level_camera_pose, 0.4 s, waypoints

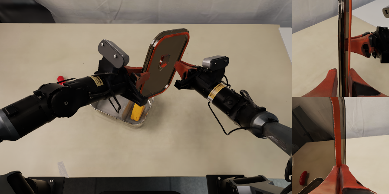R 103 507 358, -62 18 77, 75 43 50, 2. L -9 444 287, 70 45 55, 66 -13 -74, 14. Camera 738, 0 90 45, 100 0 0
R526627339438518577575543550002 L498611322570545555566487426014

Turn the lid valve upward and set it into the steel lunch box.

R525626339437517576574544551040 L498611322570545555566488426000
